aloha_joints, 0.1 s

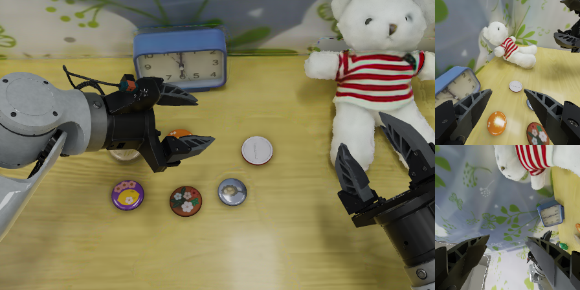R joints -128 -47 95 -114 153 25 20, 393 -228 204, 87 44 21, -6 53 -84, 71. L joints 63 -62 -57 -93 -12 34 -49, 472 -23 109, 29 -80 -53, -94 -34 0, 62. Camera 95 -46 792, 44 -1 -90, -2 -100 0
[1.104, -1.084, -0.998, -1.624, -0.209, 0.586, -0.857, 0.78, -2.233, -0.823, 1.658, -1.992, 2.670, 0.437, 0.354, 0.90]

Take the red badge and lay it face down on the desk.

done
